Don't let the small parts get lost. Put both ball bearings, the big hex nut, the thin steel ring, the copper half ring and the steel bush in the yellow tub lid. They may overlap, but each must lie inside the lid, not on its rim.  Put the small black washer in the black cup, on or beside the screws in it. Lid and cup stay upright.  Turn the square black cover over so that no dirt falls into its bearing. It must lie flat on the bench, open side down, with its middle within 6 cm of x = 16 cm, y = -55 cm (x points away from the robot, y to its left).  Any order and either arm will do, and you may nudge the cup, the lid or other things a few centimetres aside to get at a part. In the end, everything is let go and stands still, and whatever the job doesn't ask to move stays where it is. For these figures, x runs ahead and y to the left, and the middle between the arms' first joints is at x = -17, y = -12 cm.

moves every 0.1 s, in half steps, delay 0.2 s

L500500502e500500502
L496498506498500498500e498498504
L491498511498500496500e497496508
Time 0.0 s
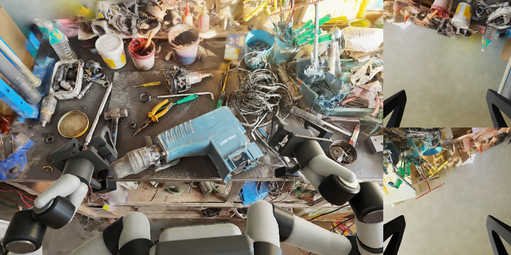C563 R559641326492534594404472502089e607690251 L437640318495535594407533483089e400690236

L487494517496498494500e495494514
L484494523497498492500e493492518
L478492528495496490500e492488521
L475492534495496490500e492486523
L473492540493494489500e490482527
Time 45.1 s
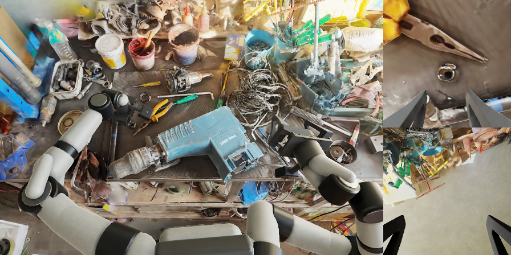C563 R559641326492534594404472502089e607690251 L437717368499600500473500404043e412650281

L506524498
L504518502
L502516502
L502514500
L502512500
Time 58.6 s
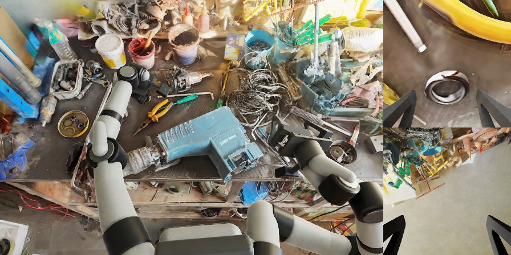C563 R559641326492534594404472502089e607690251 L448723399490599503466499406067e443656308

L508504503
L506508502
L506510502
L506508500500500500460
L504504500500500502460
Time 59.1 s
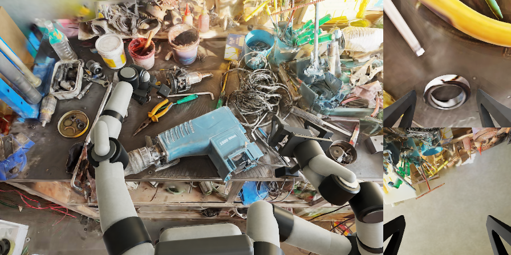C563 R559641326492534594404472502089e607690251 L448724399490599503465500406067e444656308

L504502500500500502460
L504502500500500500460
L502502500500500500460
L502502500500500500460
hold
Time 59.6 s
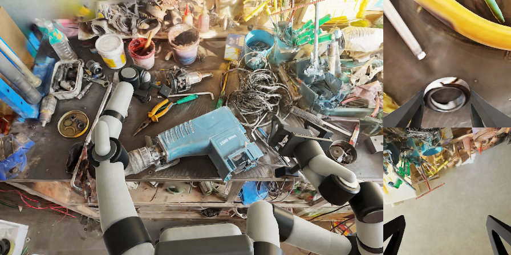C563 R559641326492534594404472502089e607690251 L449724399491599503465500406048e444656308

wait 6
L502488500
L502474500
L492450495
L484428493
L455436483
L432458471
L426476468
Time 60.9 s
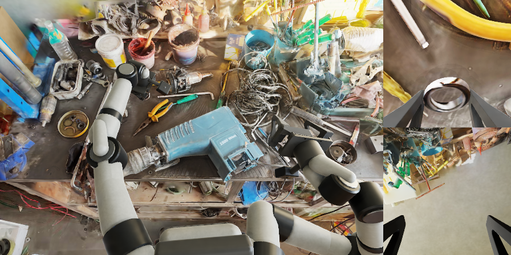C563 R559641326492534594404472502089e607690251 L448717399491600504465500406048e443653307

L426484470
L430488469
L428486469
L447488478
L447488478
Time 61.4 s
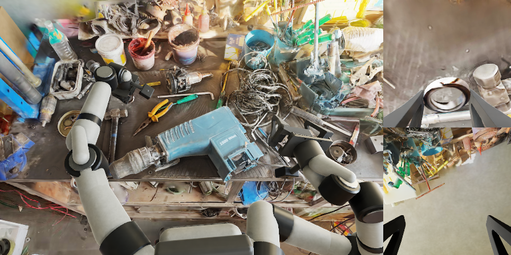C563 R559641326492534594404472502089e607690251 L433714391490600502465499406048e433649300

L446490476
L428490469
L442490476
L446492476
L448494474
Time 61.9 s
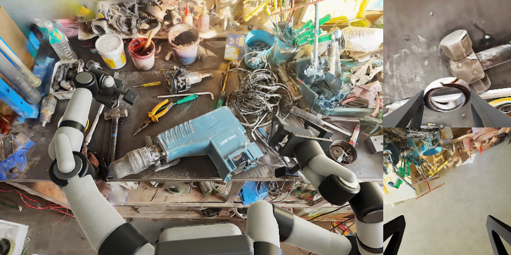C563 R559641326492534594404472502089e607690251 L418713385490599503466499406048e426647295

L432494467
L446494476
L446496476
L442496472
L432496469
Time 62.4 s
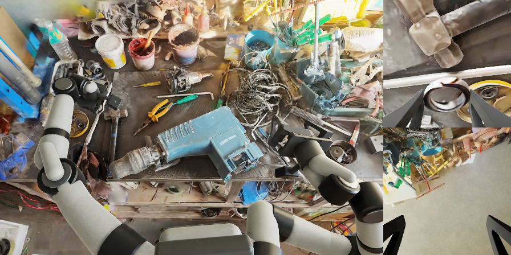C563 R559641326492534594404472502089e607690251 L406712379490599503465499406048e421647290

L420492466
L426492466
L442494474
L440496473
L440498473
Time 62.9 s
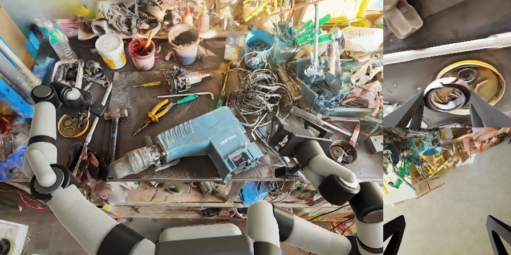C563 R559641326492534594404472502089e607690251 L392713372491600503465499406048e418647287

L453498478
L455506479
L461508481
L467508484
L479514488
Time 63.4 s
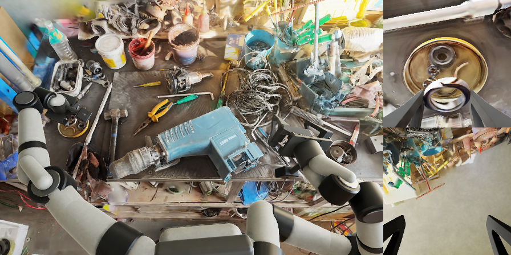C563 R559641326492534594404472502089e607690251 L381714368491600503465499406048e416649287

L482516493
L484516493
L490508493
L494504498
L494506498
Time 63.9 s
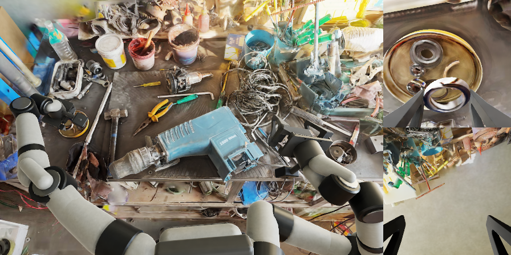C563 R559641326492534594404472502089e607690251 L377719365491600502465499406048e415651287

L494508498
L494508496
L496508498
L496508498
L494506496
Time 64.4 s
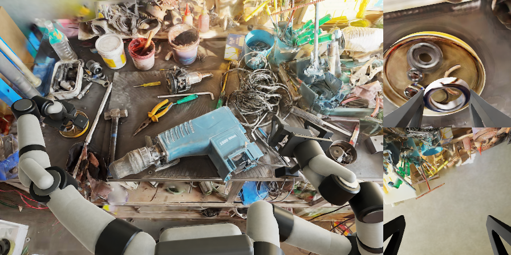C563 R559641326492534594404472502089e607690251 L377721366491600503465500406048e415652288

L494500498500500502514
L494496498500500502510
L496496500502500502509
L496496500
L496494498
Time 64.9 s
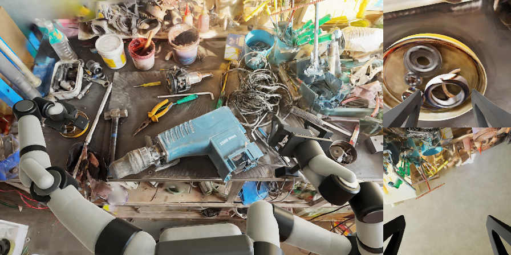C563 R559641326492534594404472502089e607690251 L377723366491600503465500406056e415653288

L494494498
L494494496
L494494498
L494494496
L494494498
L494494496
L494494498
L492494497
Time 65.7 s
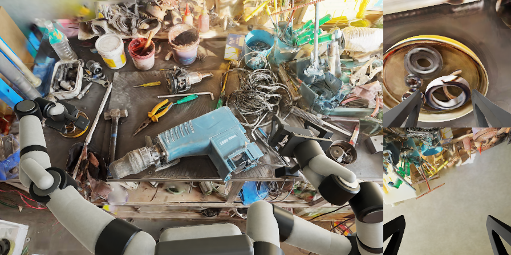C563 R559641326492534594404472502089e607690251 L377723366490599504465500407056e415652287

L494494498
L494494496
L494494498
L494492498
L496492498
L496494498
L496480498
L496468498
L496444498500500502507
L496426496502500506507
L504420496503500508523
L513424491503498510520
L515444491503498508520
L511456491502500506510
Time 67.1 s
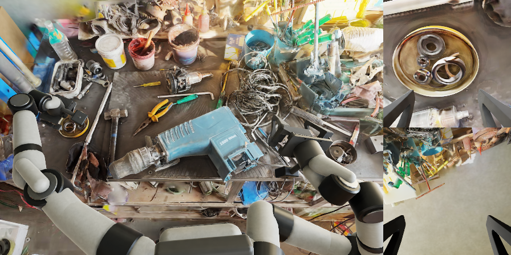C563 R559641326492534594404472502089e607690251 L379711366487599505464500407075e415647284

L501476490500498502506
L497488492
L493494491
L495494492
L493494491
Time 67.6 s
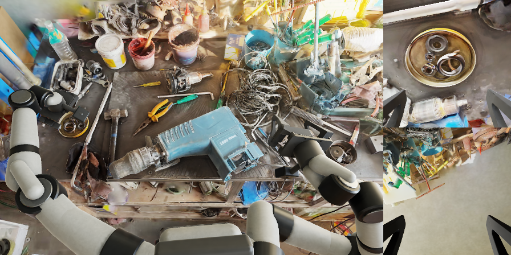C563 R559641326492534594404472502089e607690251 L382705365484599506464500407089e415643280

L495494492
L494494494
L494494494
L494494494
L494494494
L494494494
L494494496
L496496496
L498496496
L498494498
L500496500
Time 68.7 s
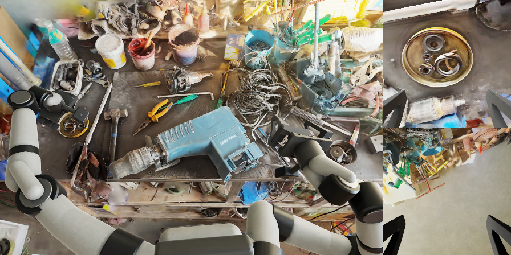C563 R559641326492534594404472502089e607690251 L381705365484599505465499406089e415643280

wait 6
Re500500500
R500500506498500502500e502498504
R499500512496498504500e503494508
R497502518494496506500e503490514
R494498524491496507500e505486518
R496496530489496509500e506482523
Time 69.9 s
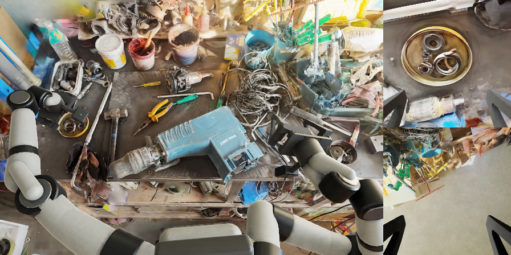C563 R559642328490536593404471501089e608690252 L381704364484599505465499406089e415643279

R493498534489496511500e506478525
R493500538487496511500e506478527
R493500542485496511500e506472529
R491498545483496513500e506466531
R490500547481498513500e506464531
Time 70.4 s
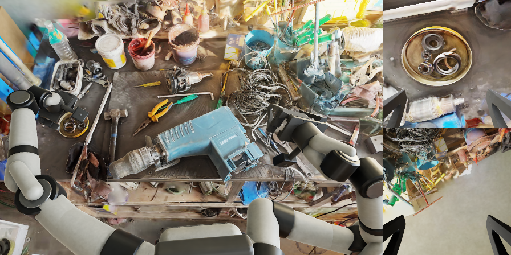C563 R558643336483545587407463502089e609686257 L381704364484599505465499406089e415643279

R488506549479498512500e504462532
R488508549479500510500e504460530
R490510551477502510500e502456530
R492512552475504510500e500452528
R494516552475506510500e498452526
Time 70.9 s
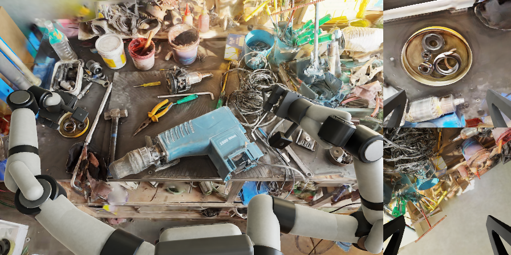C563 R555647349476560576412454509089e610677265 L381704364484599505465499406089e415643279

R496520548475508508500e498450522
R501524546473510506500e497448520
R507528543471514506500e495446516
R513530539471516506500e493448512
R518534533473518506500e493450510
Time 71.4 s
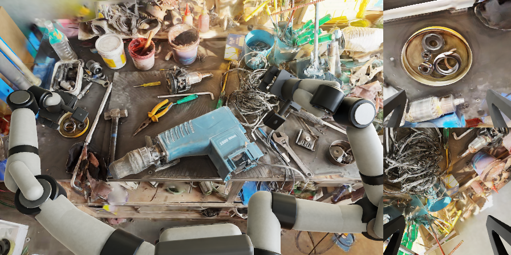C563 R555655361476576561417452527089e609665271 L381704364484599505465499406089e415643279

R526546530472522504500e494452506
R534550523470524504500e494452500
R537532511476524500500e490448493
R546524505480526499500e489448487
R550526500480528499500e489452485
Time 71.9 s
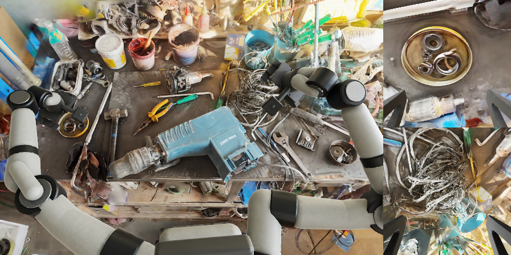C563 R563668369482589541427460555089e608654272 L381704364484599505465499406089e415643279

R557530492478530500500e487454481
R569538485476534500500e488456477
R572540477478532500500e488462475
R570530473482532499500e488464473
R572522469484532497500e488466471
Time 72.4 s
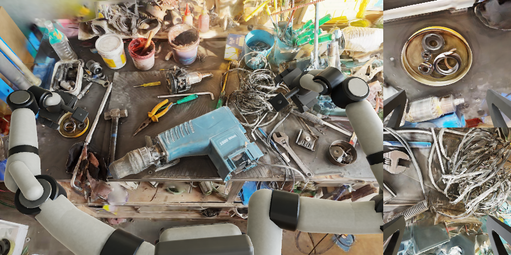C563 R576679366489597523444475579089e605643268 L381704364484599505465499406089e415643279

R571524463486532499500e488470469
R569526459486532499500e488474469
R563522459488530499500e488476469
R557516460490528499500e490480471
R555516458490526499500e490482471
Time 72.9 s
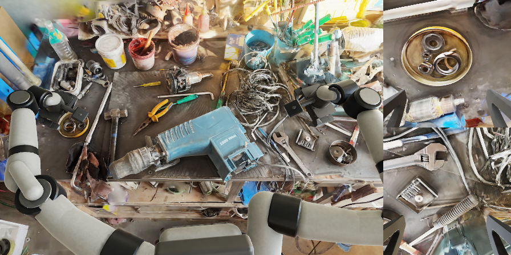C563 R592689356494599509467490594089e602636261 L381704365484599505465499406089e415643279

R547516459492522499500e492486475
R543512463494520500500e492488475
R536510469496518500500e494490479
R530506476496514500500e495492484
R523504482498512500500e495494488
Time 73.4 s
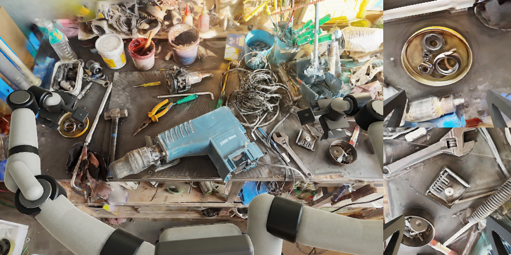C563 R603694346494600501485498599089e601633256 L381704364484599505465499406089e415643279

R517502489500508500500e497496492
R510500495e498498496
R506498500
R504498500
R504500500
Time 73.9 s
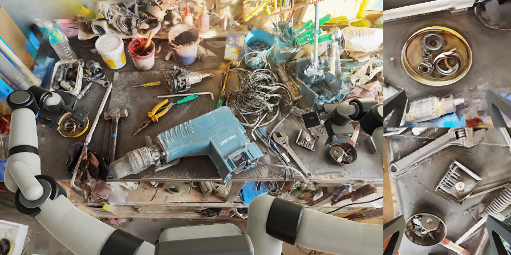C563 R607695343494600499491500600089e600632254 L381704364484599505465499406089e415643279

R504500500
R504500500
R504500500
hold
hold
R502502500500496496500
